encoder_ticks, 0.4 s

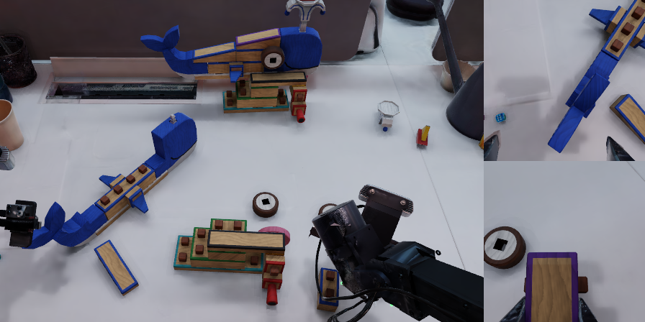R joints 31 89 49 -19 38 47, 354 -209 87, 65 -30 -70, -43 -90 -1, 31. L joints 13 73 60 -41 9 14, 338 347 167, 57 -4 -82, -7 -100 0, 72. Camera 6 2 707, 64 0 -77, 1 -100 1
2400,3058,2608,1832,2480,2578,31,2193,2877,2733,1586,2153,2204,72

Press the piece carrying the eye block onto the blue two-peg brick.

2476,3007,2563,1861,2455,2511,18,2193,2877,2733,1586,2153,2204,72
